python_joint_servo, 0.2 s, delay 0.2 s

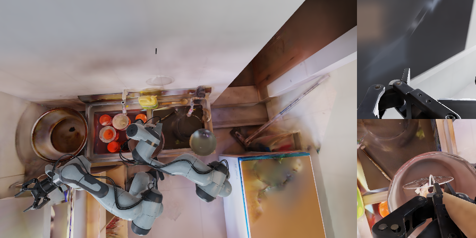R joints 28 4 23 -96 -6 89 -25, 351 124 384, -7 -20 -98, -97 26 2, 11. L joints 66 -36 -7 -139 112 113 -110, 78 767 674, -52 81 29, -83 -56 7, 87. Camera 267 -11 1568, 16 -5 -99, -11 -99 3
right.servo_j([0.496, 0.064, 0.399, -1.676, -0.103, 1.545, -0.436])
right.gripper.move(0.011)
left.servo_j([1.156, -0.621, -0.121, -2.426, 1.947, 1.971, -1.922])
left.gripper.move(0.087)

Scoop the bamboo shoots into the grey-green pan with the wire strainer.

right.servo_j([0.529, 0.155, 0.419, -1.574, -0.111, 1.533, -0.386])
right.gripper.move(0.000)
left.gripper.move(0.088)
